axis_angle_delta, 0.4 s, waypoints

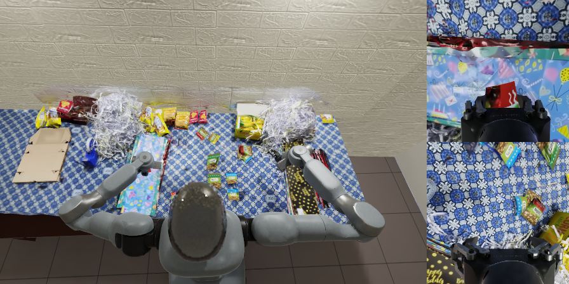R 420 -404 159, 34 17 -92, 79 49 38, 101. L 442 361 61, 29 22 -93, -96 10 -27, 62. Camera -90 -27 1339, 48 -3 -88, -4 -100 1

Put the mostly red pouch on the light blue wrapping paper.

right position: 0.0 0.0 0.0; rotation: 0.37 -0.19 -0.91 0.1; gripper: 10.1
left position: 0.0 -0.1 -0.4; rotation: 0.47 -0.49 -0.73 0.9; gripper: 7.6
